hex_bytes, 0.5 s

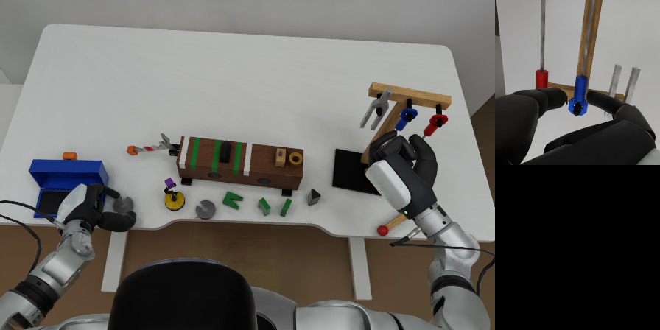R 327 628 386, 31 0 95, -95 12 30, 23, tips -11 92 190, -11 131 193, -17 98 120, -37 101 116, -58 102 120. L -240 854 324, 45 81 37, -65 2 76, 50, tips -6 71 201, -4 136 206, 5 92 125, 26 97 121, 46 100 126. Camera 868, 5 89 45, 100 -5 0

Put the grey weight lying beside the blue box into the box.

800800800800800800BA48008008008008008008008008008008008008008008008067FC80280B805800AB580080E7FC7FE7E17F6800800800800800800800800800
